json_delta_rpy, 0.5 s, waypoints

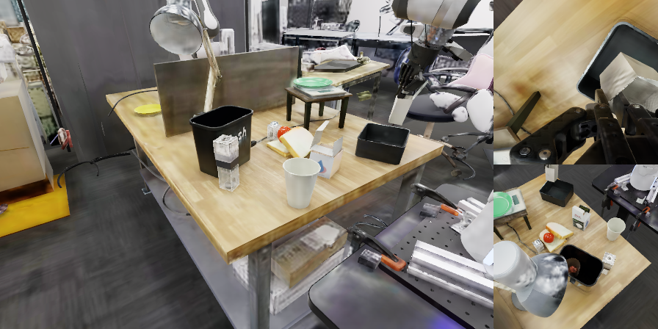R 421 -375 188, 27 -2 -96, -74 64 -21, 13. Camera -19 564 447, 71 -50 -49, -59 -81 -2

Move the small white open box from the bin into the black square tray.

{"arm": {"position": {"x": 2.0, "y": -1.0, "z": -67.5}, "rotation": {"roll": 2.6, "pitch": 1.5, "yaw": 3.5}, "grip": 0.00}}
